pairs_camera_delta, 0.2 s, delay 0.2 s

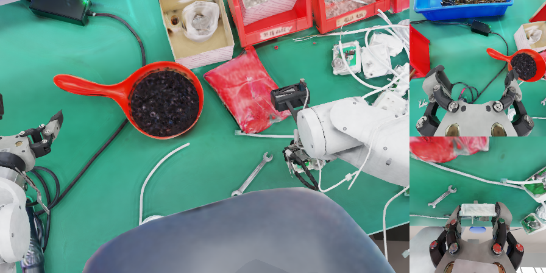R 202 35 1001, 0 19 98, 96 -28 5, 71. L -310 -32 844, -7 -67 74, 99 -11 0, 120. Camera 1042, 0 -19 -98

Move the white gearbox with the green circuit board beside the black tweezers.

R: position x=-7 y=+2 z=+14 rotation rx=+0.0 ry=+0.1 rz=+0.0 grip=-41
